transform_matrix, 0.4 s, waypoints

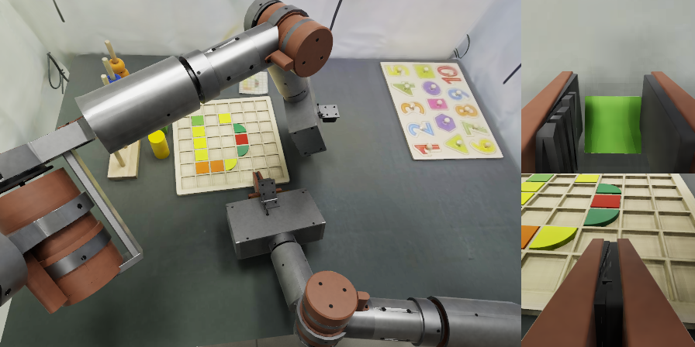R 466 98 28, 92 16 -37, 17 -99 0, 0. L 547 -19 55, 1 -44 -90, -100 -1 -1, 24. Camera 205 163 564, 46 -12 -88, -8 -99 9
right matrix: 0.363 0.172 0.916 0.466 0.067 -0.985 0.158 0.098 0.929 0.004 -0.369 0.028; gripper: 0.000
left matrix: 0.009 -1.000 0.014 0.547 -0.899 -0.015 -0.438 -0.019 0.438 -0.009 -0.899 0.055; gripper: 0.024

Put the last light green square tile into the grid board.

left matrix: 0.070 -0.997 0.029 0.615 -0.896 -0.076 -0.438 0.127 0.439 0.005 -0.899 0.041; gripper: 0.020
